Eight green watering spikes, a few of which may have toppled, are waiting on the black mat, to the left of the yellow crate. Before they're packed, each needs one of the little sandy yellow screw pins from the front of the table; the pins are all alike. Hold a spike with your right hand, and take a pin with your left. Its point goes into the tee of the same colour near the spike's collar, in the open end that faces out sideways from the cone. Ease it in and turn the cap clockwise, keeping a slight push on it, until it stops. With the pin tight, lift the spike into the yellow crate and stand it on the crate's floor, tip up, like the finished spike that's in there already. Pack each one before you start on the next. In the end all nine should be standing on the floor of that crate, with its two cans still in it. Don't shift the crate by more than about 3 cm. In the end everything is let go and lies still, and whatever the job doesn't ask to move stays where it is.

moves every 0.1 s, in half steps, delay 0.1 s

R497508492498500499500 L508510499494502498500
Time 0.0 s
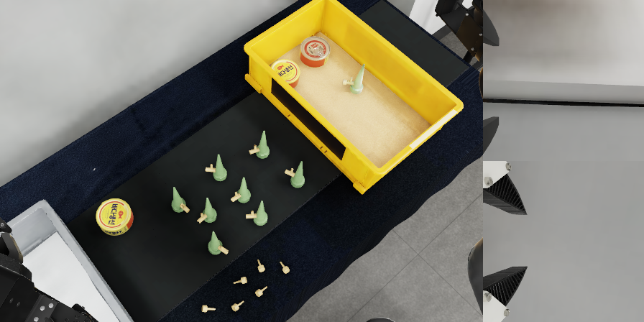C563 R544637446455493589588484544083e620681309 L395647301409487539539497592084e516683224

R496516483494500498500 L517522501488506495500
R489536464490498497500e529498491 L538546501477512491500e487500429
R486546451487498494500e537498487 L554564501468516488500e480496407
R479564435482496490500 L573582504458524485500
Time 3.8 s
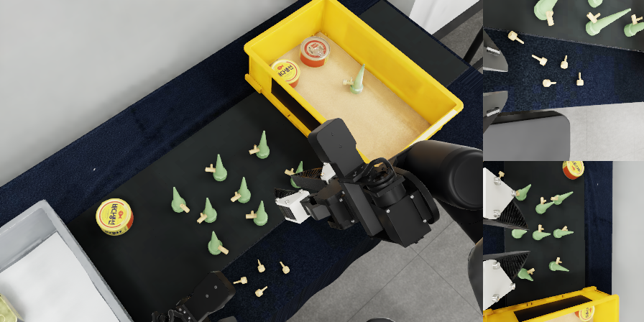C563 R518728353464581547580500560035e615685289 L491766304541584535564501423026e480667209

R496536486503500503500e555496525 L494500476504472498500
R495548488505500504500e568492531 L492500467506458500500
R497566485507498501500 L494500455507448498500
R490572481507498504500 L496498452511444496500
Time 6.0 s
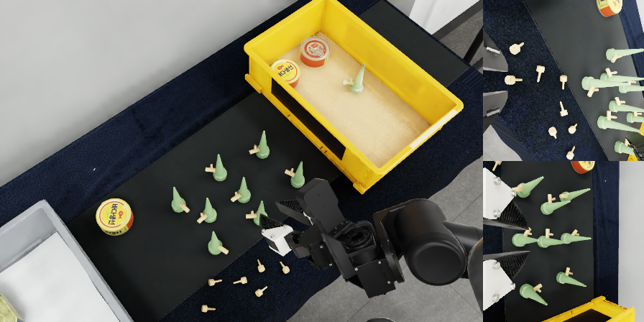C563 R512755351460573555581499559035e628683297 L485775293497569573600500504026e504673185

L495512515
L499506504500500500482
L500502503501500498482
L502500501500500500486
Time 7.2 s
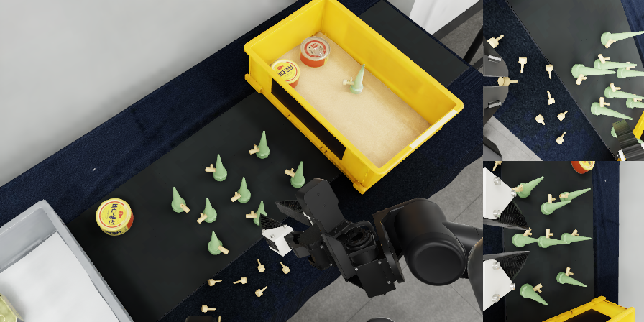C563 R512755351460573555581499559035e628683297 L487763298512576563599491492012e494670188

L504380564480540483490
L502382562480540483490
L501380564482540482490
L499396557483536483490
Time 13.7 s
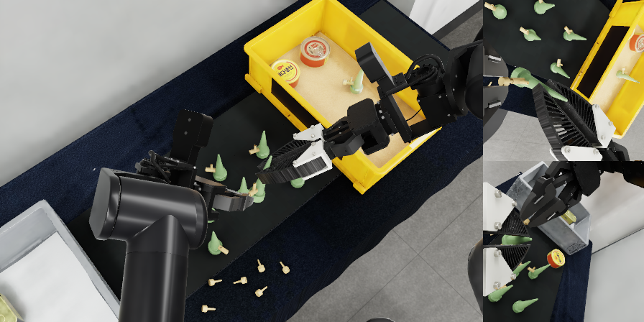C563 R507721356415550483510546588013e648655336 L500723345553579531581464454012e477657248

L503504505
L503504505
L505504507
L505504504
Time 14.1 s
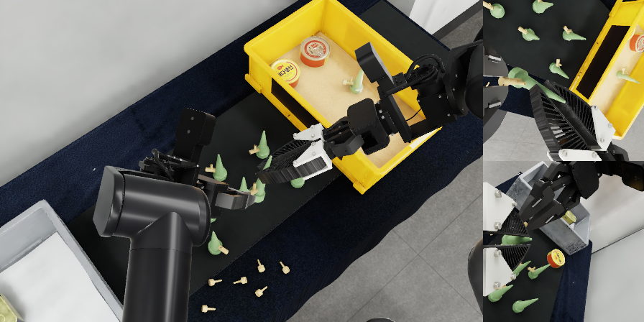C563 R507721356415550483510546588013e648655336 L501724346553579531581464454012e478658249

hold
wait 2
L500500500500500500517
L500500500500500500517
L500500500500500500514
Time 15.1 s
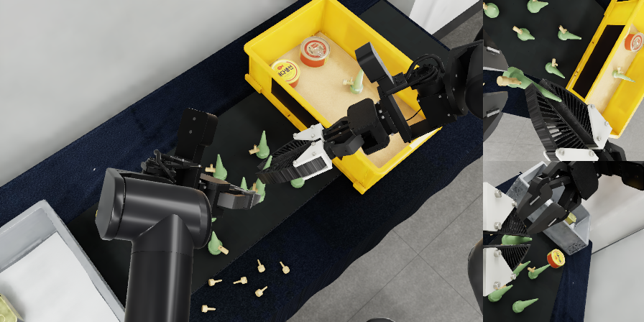C563 R507721356415550483510546588013e648655336 L501724347553577535581465453027e478660246

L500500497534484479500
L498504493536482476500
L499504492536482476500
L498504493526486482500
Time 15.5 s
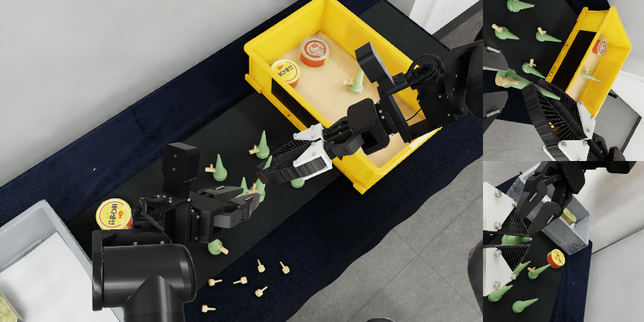C563 R507721356415550483510546588013e648655336 L502723348558558557581465452027e482668233

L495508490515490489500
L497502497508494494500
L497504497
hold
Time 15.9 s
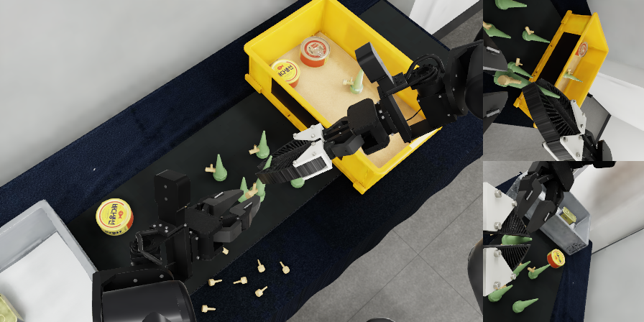C563 R507721356415550483510546588013e648655336 L502724347559548566581464454027e486672226

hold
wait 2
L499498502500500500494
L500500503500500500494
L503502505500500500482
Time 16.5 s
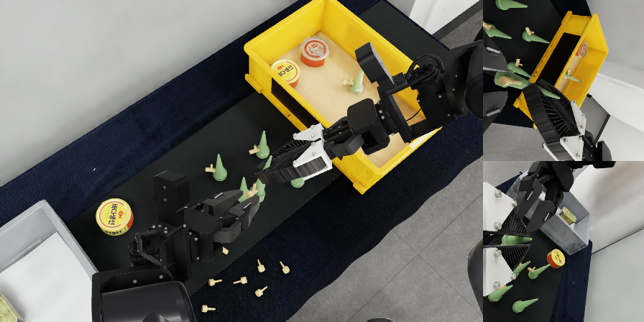C563 R507721356415550483510546588013e648655336 L501724347558548566581464454025e486672226

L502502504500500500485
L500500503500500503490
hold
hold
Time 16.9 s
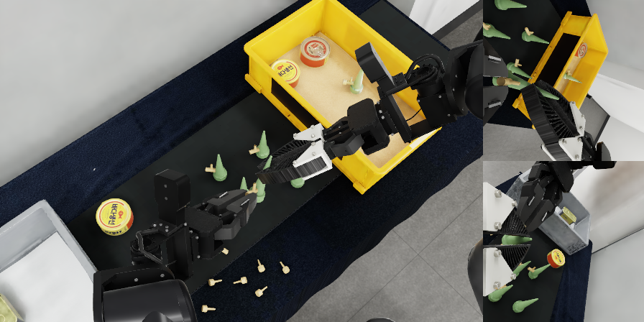C563 R507721356415550483510546588013e648655336 L502724347558548566581464454011e486672226

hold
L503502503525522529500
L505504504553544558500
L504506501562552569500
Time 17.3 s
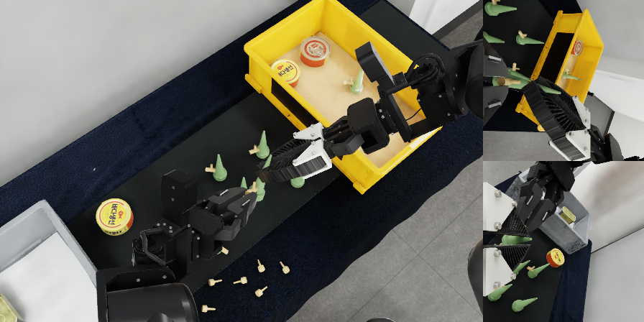C563 R507721356415551484510546588013e648655336 L502724348558547566578492438011e485672226

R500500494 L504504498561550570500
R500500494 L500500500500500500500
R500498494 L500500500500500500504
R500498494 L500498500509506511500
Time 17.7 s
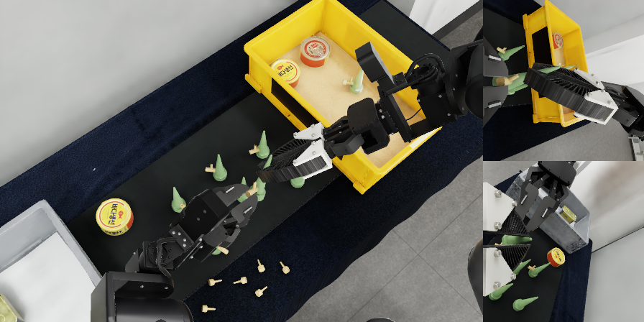C563 R507721356415551484510546588013e648655336 L502725348558547566565521427012e484671227

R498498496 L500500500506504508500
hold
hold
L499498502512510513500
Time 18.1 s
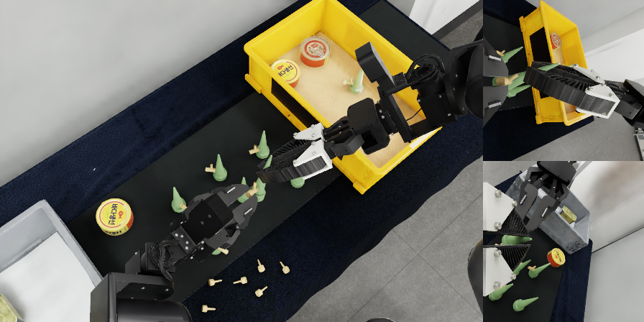C563 R507721356415551483510546588013e648655336 L502725348558548566563526427012e484671227

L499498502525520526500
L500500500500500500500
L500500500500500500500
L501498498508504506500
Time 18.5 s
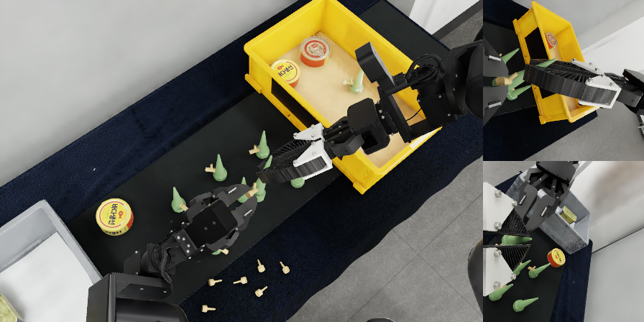C563 R507721356415551483510546588013e648655336 L502725347558547566556535425011e483670228

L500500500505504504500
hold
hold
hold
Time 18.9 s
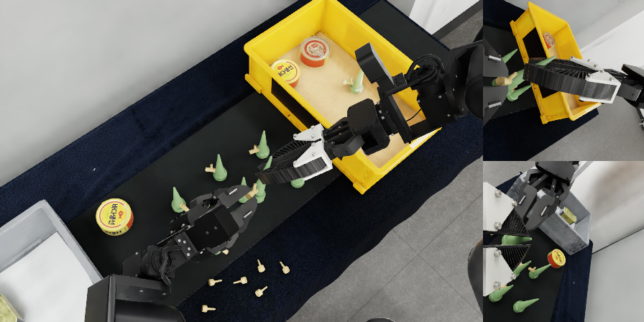C563 R507721356415551483510546588013e648655336 L502725347559547566554538425011e483670228

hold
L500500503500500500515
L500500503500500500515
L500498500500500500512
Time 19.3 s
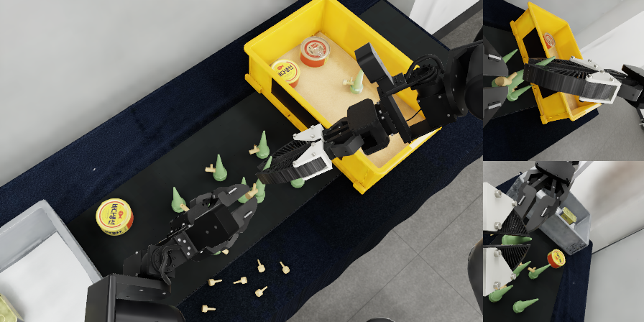C563 R507721355415550483510547588013e648655336 L502725347559547566554538425017e483670228

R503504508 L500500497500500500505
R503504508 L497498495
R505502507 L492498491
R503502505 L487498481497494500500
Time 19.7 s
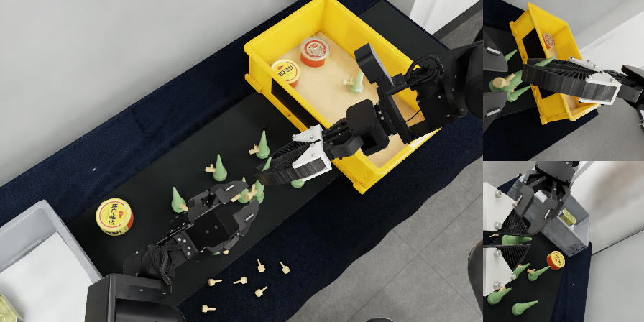C563 R506721355415550483509547588013e648655336 L502724347558547566554538425025e483670227

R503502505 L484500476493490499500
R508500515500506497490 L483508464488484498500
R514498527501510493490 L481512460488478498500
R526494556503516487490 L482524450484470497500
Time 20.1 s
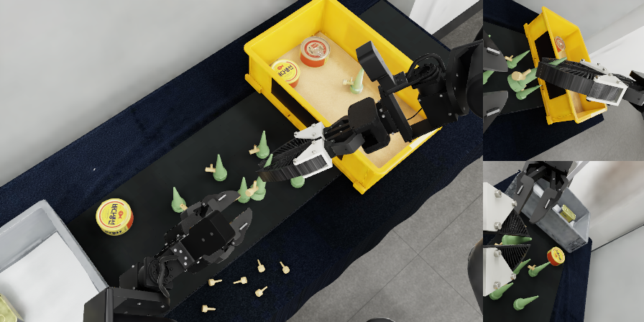C563 R508721358416552485513546588013e649655336 L498725342552551569561533429025e482670219

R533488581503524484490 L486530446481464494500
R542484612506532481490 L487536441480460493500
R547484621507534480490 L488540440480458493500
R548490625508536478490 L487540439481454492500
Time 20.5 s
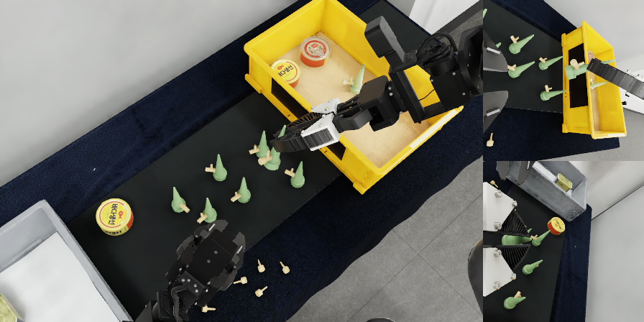C563 R515721375422563502535541584013e650652338 L493732332534559573580522445025e485671204

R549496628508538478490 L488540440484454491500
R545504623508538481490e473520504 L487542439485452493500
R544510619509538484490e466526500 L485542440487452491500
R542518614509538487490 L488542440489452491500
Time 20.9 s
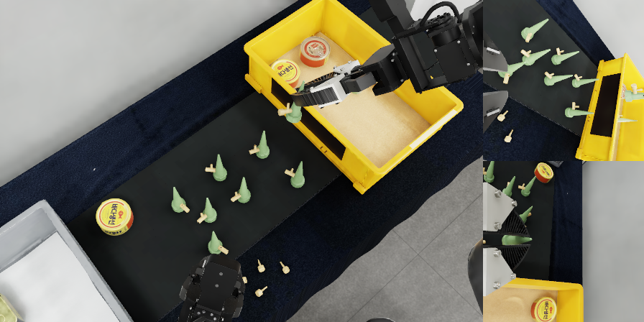C563 R526722401437573526563527573013e646652340 L490741320512567574596513473025e494672193

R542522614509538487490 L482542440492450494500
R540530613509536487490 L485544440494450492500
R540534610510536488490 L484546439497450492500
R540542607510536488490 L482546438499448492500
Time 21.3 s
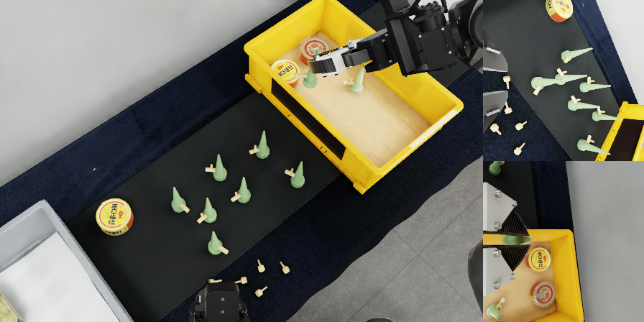C563 R536728425455577546582515555013e638657341 L486750309489570571599508508025e509675186

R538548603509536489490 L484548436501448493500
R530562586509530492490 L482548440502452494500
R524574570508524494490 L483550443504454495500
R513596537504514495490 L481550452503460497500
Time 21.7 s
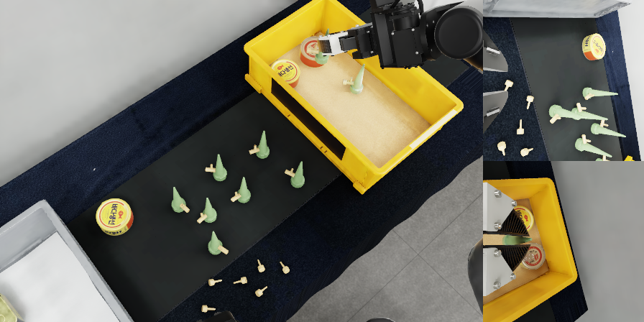C563 R546740447475575562594504533013e626661341 L481759297464569563589503546025e527676185

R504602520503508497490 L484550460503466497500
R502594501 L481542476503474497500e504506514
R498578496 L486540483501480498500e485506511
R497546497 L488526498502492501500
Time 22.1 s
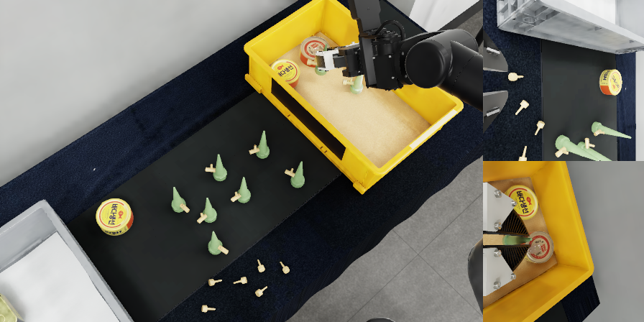C563 R547758449478574564595502530013e617664340 L477768291453568556577501563025e533677187

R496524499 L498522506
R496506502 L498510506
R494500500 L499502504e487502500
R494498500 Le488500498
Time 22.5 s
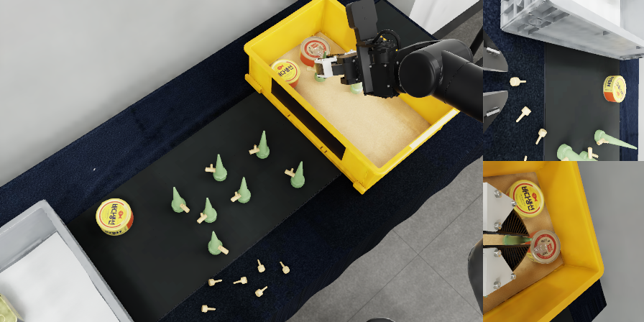C563 R547761449479574563595502530013e615664340 L477771291453568556577500564025e531678189

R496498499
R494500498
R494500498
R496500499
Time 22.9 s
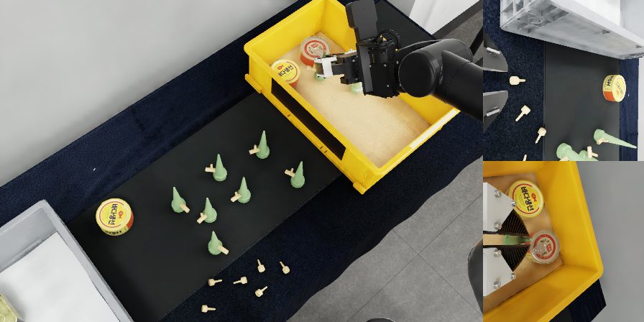C563 R546761449478574564595502530013e614664340 L477771292453568556577500564025e530678189

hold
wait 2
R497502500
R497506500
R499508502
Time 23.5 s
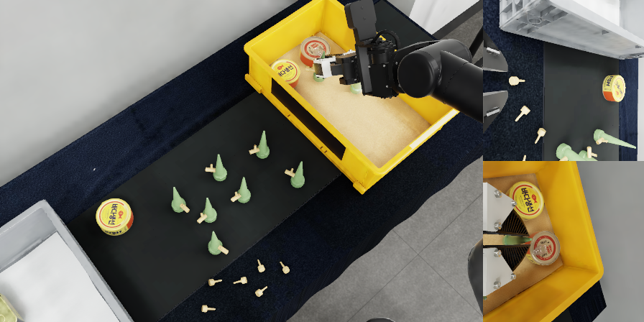C563 R546762449478574563595502530013e614664340 L477770292453568556577500564025e530678189

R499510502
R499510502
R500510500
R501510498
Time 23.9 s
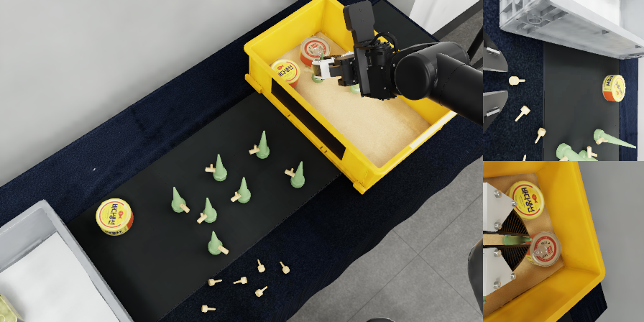C563 R545763450478574564595503530013e612664340 L477770292453568556577500564025e530678189

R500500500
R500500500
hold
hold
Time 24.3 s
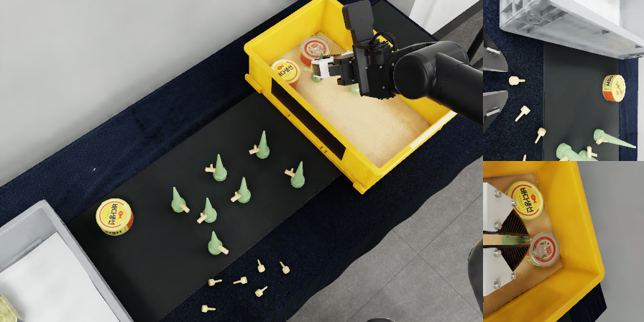C563 R545763450478574564595502530013e612664340 L477770292453568556577500564025e530678189

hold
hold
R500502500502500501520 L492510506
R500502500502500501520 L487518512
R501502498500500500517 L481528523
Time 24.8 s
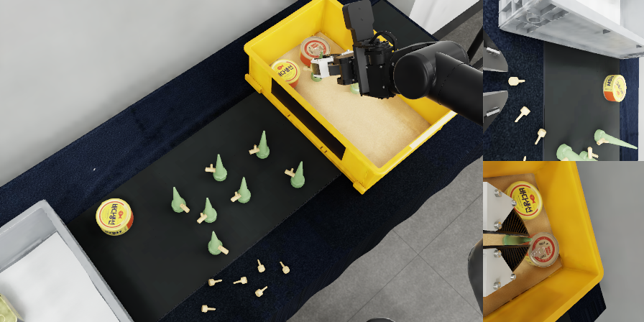C563 R545763450478574564595503530018e612664340 L476772292453568556577500564025e529679190

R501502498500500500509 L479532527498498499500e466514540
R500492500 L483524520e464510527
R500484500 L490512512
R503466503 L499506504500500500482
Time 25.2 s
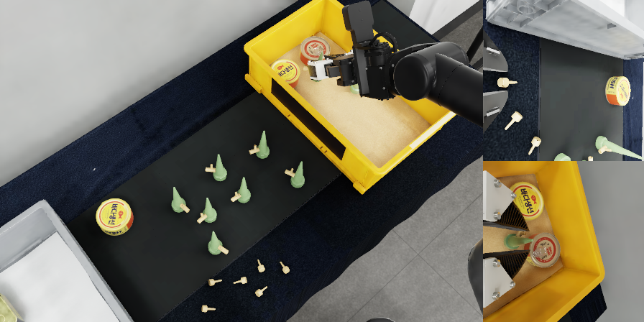C563 R545762449478574564595503530031e613664340 L472777297453569555577500564025e524681196

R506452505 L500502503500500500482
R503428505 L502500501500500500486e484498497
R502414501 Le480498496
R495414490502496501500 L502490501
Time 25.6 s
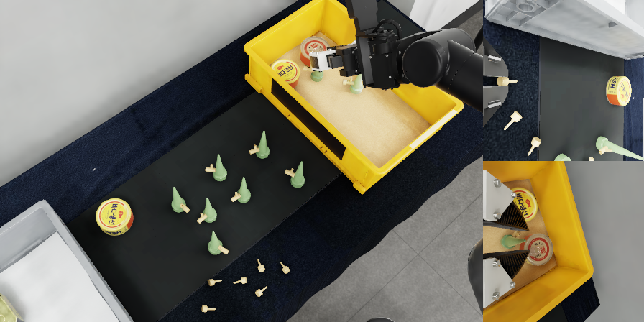C563 R545752449478574563595502530031e618663340 L472777297453569555576500565012e522681196

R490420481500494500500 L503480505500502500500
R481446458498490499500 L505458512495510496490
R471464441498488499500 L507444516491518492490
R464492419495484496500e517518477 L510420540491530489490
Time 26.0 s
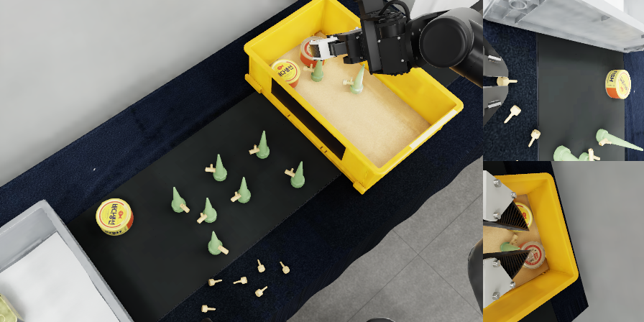C563 R542739443476575562594502534031e624662340 L474773298458572555580500560012e518680193

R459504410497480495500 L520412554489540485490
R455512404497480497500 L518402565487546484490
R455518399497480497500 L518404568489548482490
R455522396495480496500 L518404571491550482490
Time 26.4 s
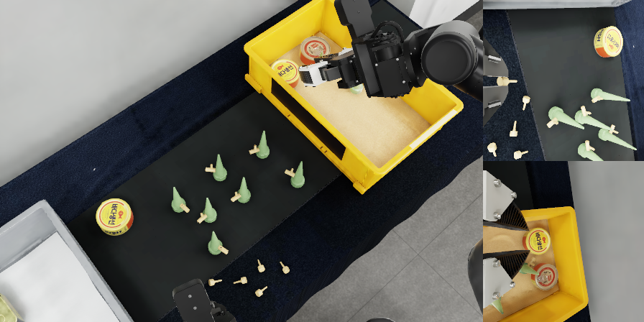C563 R534739426470577557589501546031e627665336 L479757307484581556593494535012e503676195

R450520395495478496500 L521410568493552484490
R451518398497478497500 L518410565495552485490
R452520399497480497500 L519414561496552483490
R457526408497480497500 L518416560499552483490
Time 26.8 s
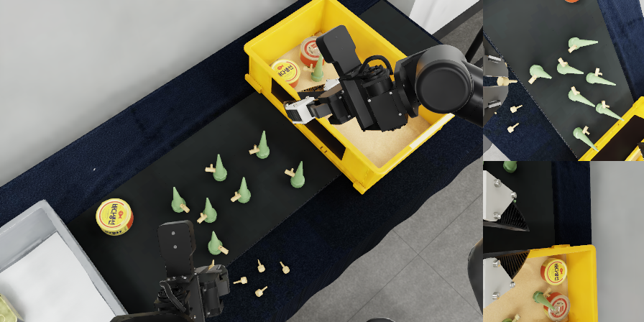C563 R524744404464579550580500559031e627668332 L486737322522583551597478495012e481668212

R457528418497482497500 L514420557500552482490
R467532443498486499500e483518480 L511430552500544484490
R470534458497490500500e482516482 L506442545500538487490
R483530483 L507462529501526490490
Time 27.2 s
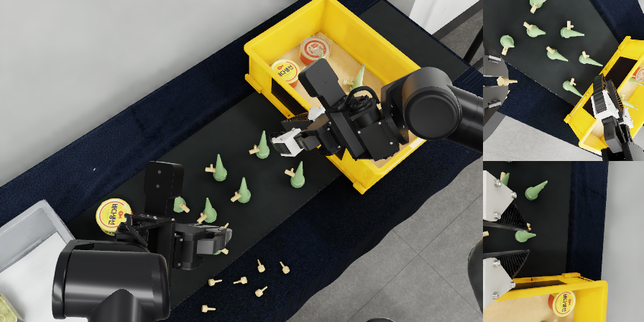C563 R516750391460580544574500567031e625671330 L491721332549577540586465463012e469657228

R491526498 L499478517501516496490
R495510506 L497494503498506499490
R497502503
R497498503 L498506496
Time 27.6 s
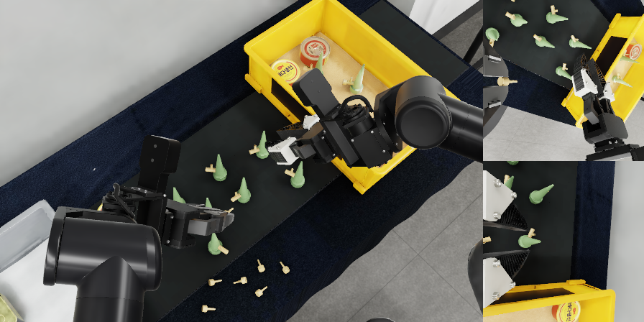C563 R515753391460581544574500568031e624672329 L491717335553576537582463457012e466652234

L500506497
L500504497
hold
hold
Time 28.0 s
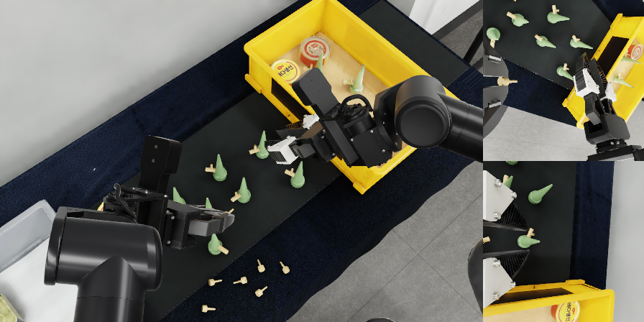C563 R515753391460580544574500568031e623672329 L491718335553576537583463457012e466652234

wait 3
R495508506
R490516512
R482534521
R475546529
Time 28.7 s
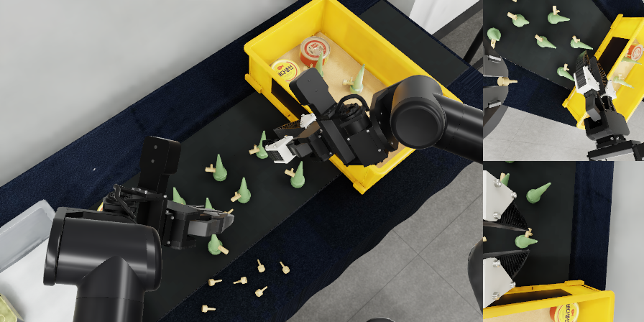C563 R513756394459580544574501568031e620672329 L491718335553576537583463458012e466652234

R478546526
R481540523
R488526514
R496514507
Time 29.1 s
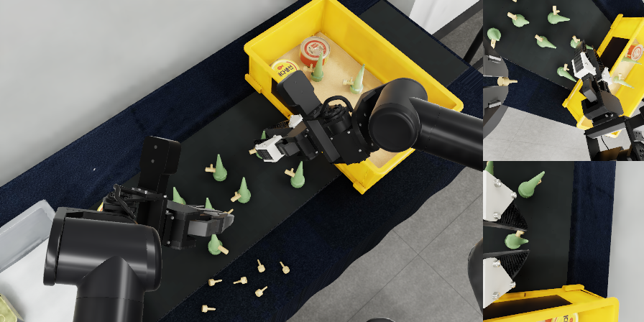C563 R509763398459580544574500568031e615672330 L491718335553576537583463458012e466652234

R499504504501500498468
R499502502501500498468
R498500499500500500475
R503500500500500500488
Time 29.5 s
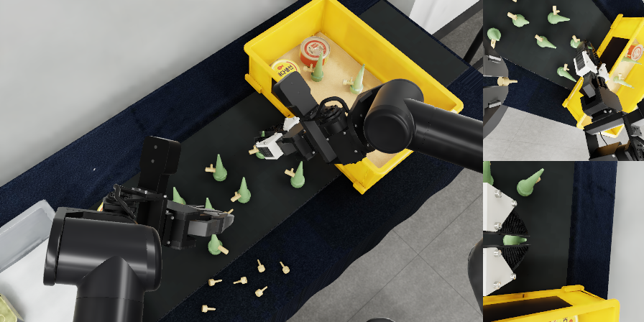C563 R509764398460580544574500568013e613672331 L491718335553576537583463458012e466652234

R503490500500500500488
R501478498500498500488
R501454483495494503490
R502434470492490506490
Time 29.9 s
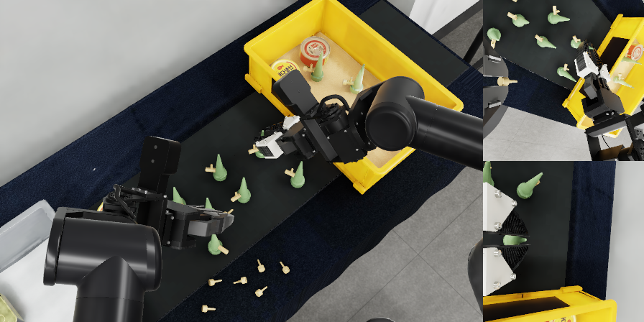C563 R508760396458581541572502569013e616670332 L491718335553576537583463458012e466652234

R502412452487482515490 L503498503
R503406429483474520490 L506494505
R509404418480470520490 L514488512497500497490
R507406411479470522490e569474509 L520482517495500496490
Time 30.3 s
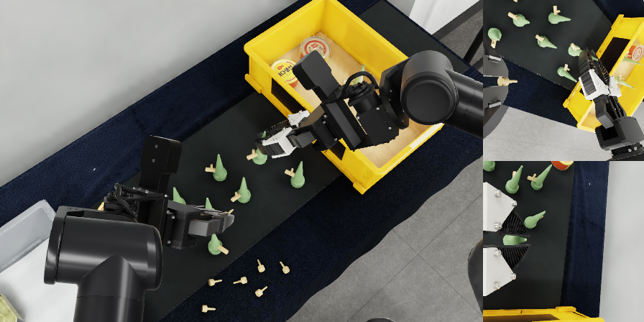C563 R507742382442578523558519579013e628666335 L492717335553577536583462458012e467652235

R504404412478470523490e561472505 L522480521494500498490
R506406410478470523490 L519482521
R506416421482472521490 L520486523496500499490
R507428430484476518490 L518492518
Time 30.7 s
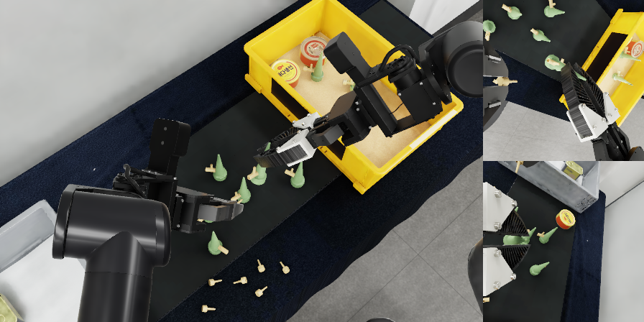C563 R507725365429570500538539584013e637661336 L496714338554577533582460460012e468651240

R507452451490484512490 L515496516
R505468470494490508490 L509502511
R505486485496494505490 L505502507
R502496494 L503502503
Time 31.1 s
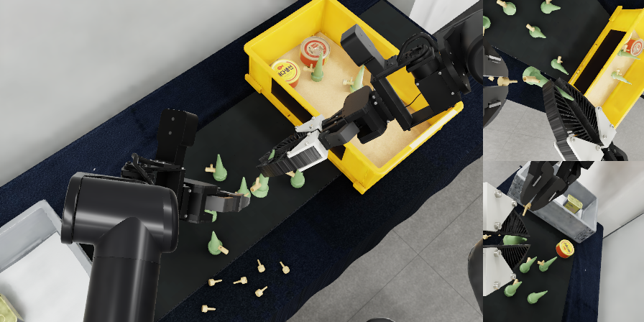C563 R507716356424563487525548584013e642658338 L498714341554577533582459460012e469651243

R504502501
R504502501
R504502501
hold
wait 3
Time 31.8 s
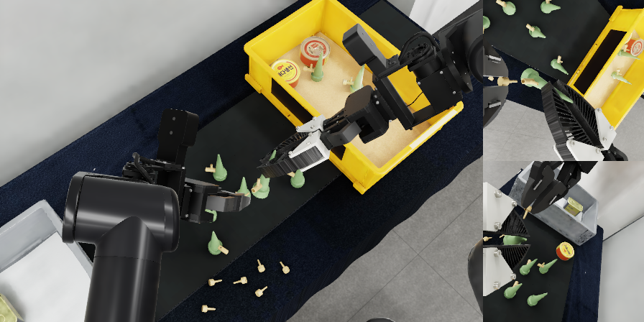C563 R508715356423563486524548584013e643657338 L498714341554577533582459460012e469651244

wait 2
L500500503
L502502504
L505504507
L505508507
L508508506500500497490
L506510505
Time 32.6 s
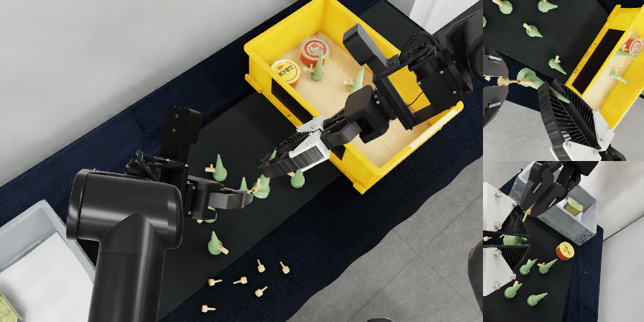C563 R508715356423563486524548584013e643657338 L499715343555577533582459460012e470651245

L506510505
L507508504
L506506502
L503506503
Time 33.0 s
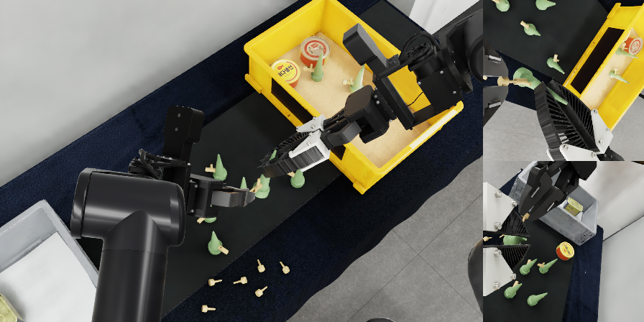C563 R508715356423563486524548584013e643657338 L501716344555576533582458460012e471652246

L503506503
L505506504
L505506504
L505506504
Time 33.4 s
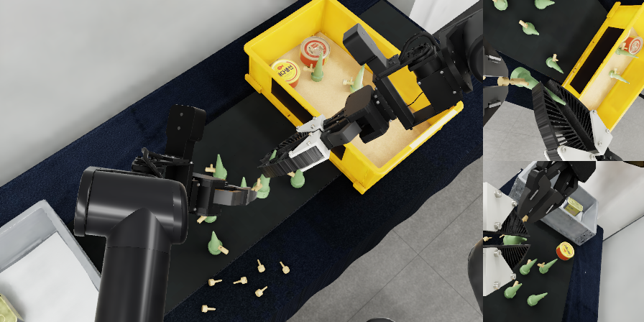C563 R508715356423563486524548584013e643657338 L501717345555576533582458460012e472652247

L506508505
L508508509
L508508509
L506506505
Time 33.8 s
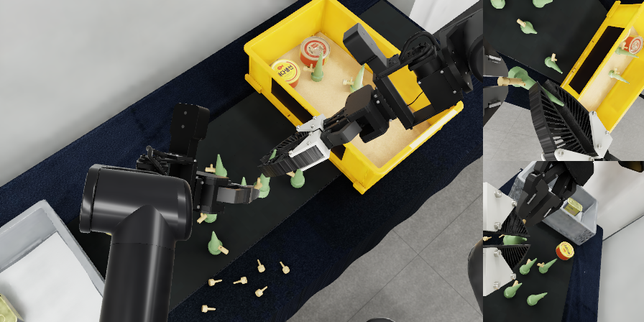C563 R508715356423563486524548584013e643657338 L503718346555576533582458460012e473653248

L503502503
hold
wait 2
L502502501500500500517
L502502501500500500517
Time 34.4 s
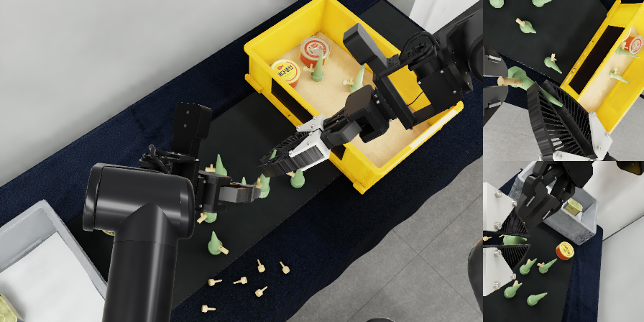C563 R508715356423563486524548584013e643657338 L503718347555577533582458460012e473653249

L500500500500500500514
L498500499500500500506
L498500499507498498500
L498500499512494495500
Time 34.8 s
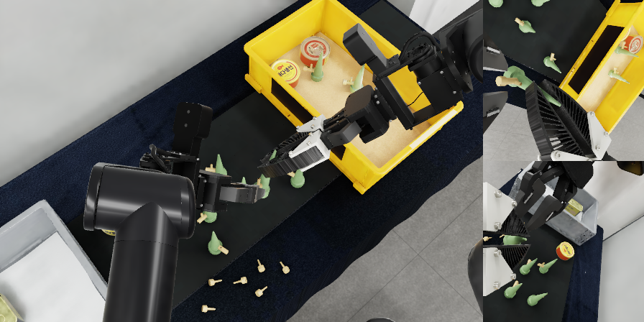C563 R508715356423563486524548584013e643657338 L503718347555576534582459460027e473654248

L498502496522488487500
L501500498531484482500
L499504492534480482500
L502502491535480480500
